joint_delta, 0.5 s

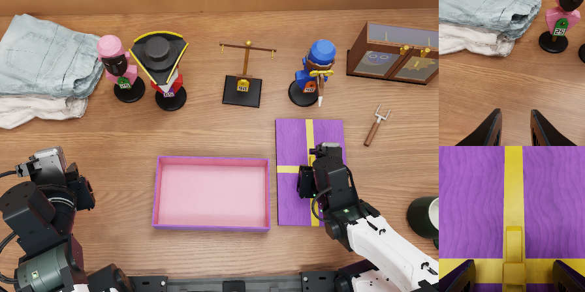R joints 17 70 15 4 12 16, 269 -203 38, 65 -2 -76, -5 -100 -2, 55. L joints 25 34 33 -34 12 8, 234 321 205, 81 15 -57, 19 -98 1, 22. Camera 34 33 899, 33 -1 -94, -2 -100 0

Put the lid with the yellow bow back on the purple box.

R496519500515497496499 L500500500500500500501
